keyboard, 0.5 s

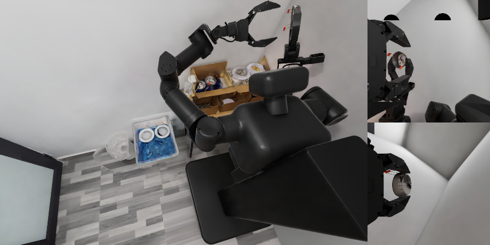R 465 294 695, -26 -88 40, 43 27 86, 81. L 385 300 637, 94 -31 -16, 19 85 -49, 98. Camera 885, 0 86 51, 100 0 0

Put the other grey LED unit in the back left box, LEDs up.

R> d3 r10 s22 i1 q18 j9 x17 L> x1
